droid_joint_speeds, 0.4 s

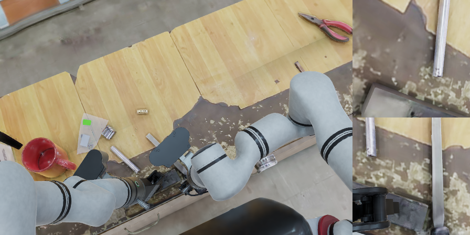R joints 63 108 -137 -106 -126 -98 257, 220 -42 17, 9 3 -99, 34 -94 0, 46. L joints 76 76 26 109 42 -2 -254, 238 45 30, 0 -35 -94, 44 -84 32, 0. Camera 135 44 911, 27 -13 -95, -43 -90 0

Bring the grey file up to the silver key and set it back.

[0.00, 0.00, 0.00, 0.00, 0.00, 0.00, 0.00, 0.99, 0.00, 0.00, 0.00, 0.00, 0.00, 0.00, 0.00, 1.00]
